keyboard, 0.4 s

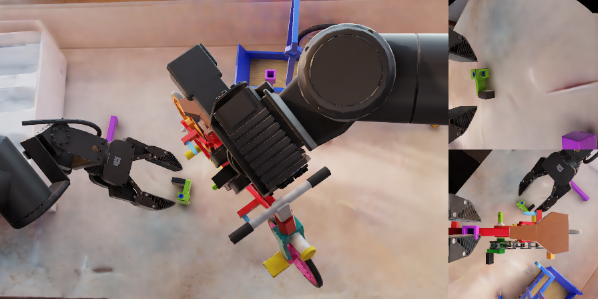R -11 653 196, -11 98 15, 81 0 59, 18. L -148 871 231, 69 71 -12, 17 0 99, 63. Camera 909, -6 94 33, 100 6 0

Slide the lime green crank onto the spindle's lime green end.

R> x18 L> d6 f11 s2
